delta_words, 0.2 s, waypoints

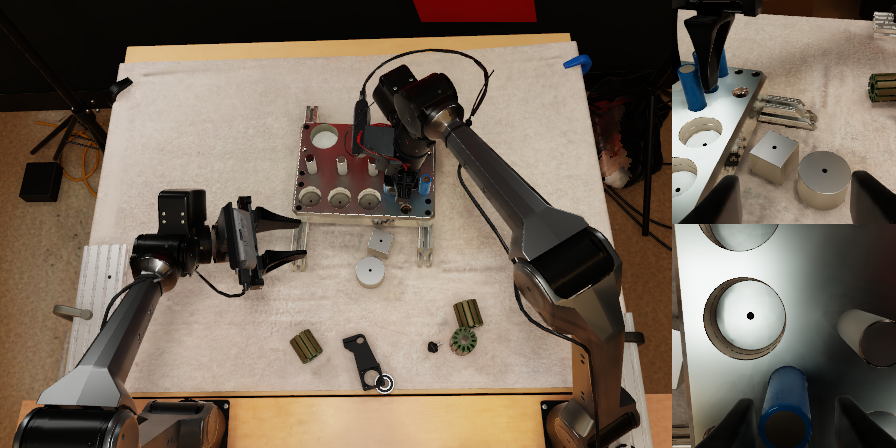R 38 889 432, -19 98 -1, 7 2 100, 33. L -119 832 307, 91 37 17, 19 -2 -98, 45. Camera 987, -6 93 37, 100 7 0

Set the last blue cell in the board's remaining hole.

R left 1 down 1 near 2 tipaway 0 open 1 L right 0 tipaway 0 open 1
